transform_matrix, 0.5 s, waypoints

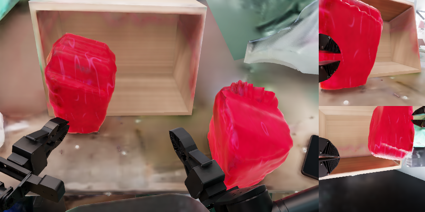R 445 -161 190, 95 27 12, -10 -9 99, 0. L 584 97 92, 78 -61 -15, -15 5 -99, 13. Camera -4 8 857, 62 -17 -77, -20 -98 5
right matrix: -0.282 -0.103 0.954 0.445 0.958 -0.085 0.274 -0.161 0.053 0.991 0.123 0.190; gripper: 0.000
left matrix: -0.610 -0.152 0.777 0.584 -0.791 0.054 -0.610 0.097 0.051 -0.987 -0.154 0.092; gripper: 0.013

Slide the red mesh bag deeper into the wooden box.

right matrix: -0.281 -0.092 0.955 0.421 0.958 -0.087 0.273 -0.176 0.058 0.992 0.113 0.186
left matrix: -0.603 -0.178 0.778 0.578 -0.796 0.065 -0.602 0.074 0.056 -0.982 -0.181 0.083; gripper: 0.000
